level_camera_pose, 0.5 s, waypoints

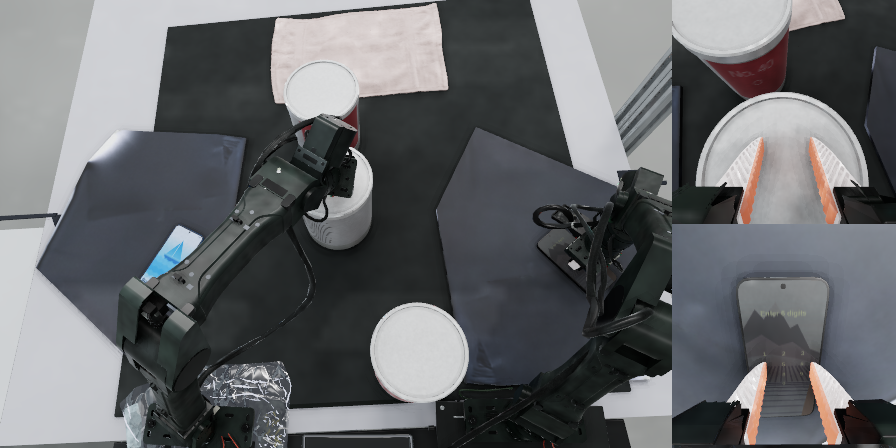R 419 921 286, 1 100 3, 78 -3 62, 41. L -61 748 415, 14 80 59, 98 -1 -22, 42. Camera 957, -7 92 38, 100 8 0
R605730322501600503578497562041 L485687354514580559598499478042

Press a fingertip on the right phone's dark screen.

R604733321499600499578501562041 L484690352513582556598500478041
